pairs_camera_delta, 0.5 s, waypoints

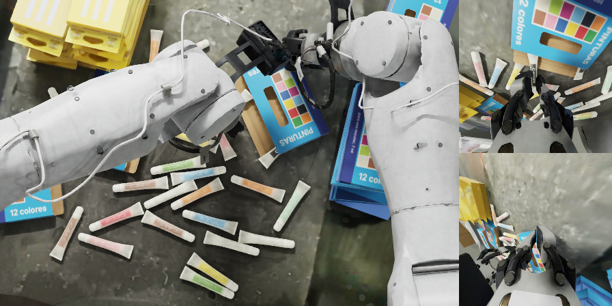R 82 -152 1062, -51 -14 85, 85 5 52, 0. L -7 -59 1050, 14 3 99, 65 75 -12, 5. Camera 1051, 0 -16 -99

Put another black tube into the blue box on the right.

R: position x=+0 y=+0 z=+0 | L: position x=+17 y=-15 z=+4 rotation rx=+2.3 ry=+2.8 rz=-0.4 grip=-3
